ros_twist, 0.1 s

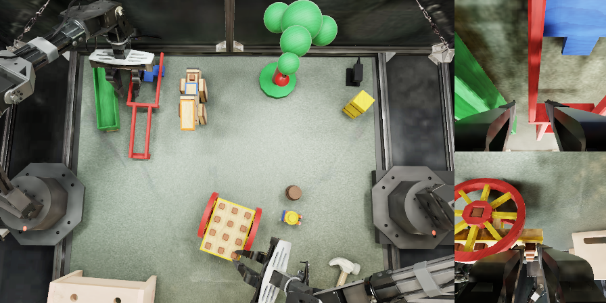R -118 -25 101, 23 67 -71, -95 32 -1, 13. L 288 265 43, -53 2 -85, -5 -100 0, 29. Camera 14 -3 861, 15 1 -99, 1 -100 0

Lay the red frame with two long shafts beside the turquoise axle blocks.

right_twist: {linear: {x: 0.000, y: 0.000, z: 0.000}, angular: {x: 0.00, y: 0.00, z: 0.00}}
right_gripper: {position: 0.000}
left_twist: {linear: {x: 0.000, y: 0.000, z: 0.000}, angular: {x: 0.00, y: 0.00, z: 0.00}}
left_gripper: {position: 0.030}
